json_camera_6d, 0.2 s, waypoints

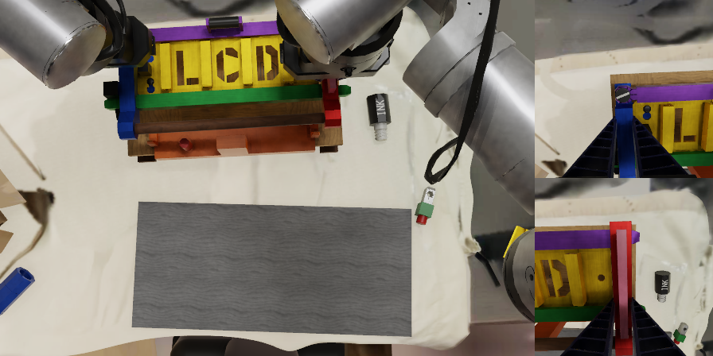R 83 -139 643, 2 -2 100, 100 -5 -2, 21. L -194 -167 650, 1 -16 99, 100 -4 -2, 21. Camera 749, 3 -10 -100
{"right": {"position": [0.083, -0.139, 0.643], "rotation": [-0.052, -0.998, -0.024, 0.998, -0.052, -0.021], "gripper": 0.021}, "left": {"position": [-0.194, -0.167, 0.650], "rotation": [-0.041, -0.986, -0.162, 0.999, -0.039, -0.018], "gripper": 0.021}}

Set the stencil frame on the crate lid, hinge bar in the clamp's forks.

{"right": {"position": [0.084, -0.141, 0.655], "rotation": [-0.049, -0.998, -0.033, 0.999, -0.048, -0.021], "gripper": 0.000}, "left": {"position": [-0.195, -0.169, 0.662], "rotation": [-0.042, -0.985, -0.170, 0.999, -0.040, -0.017], "gripper": 0.000}}
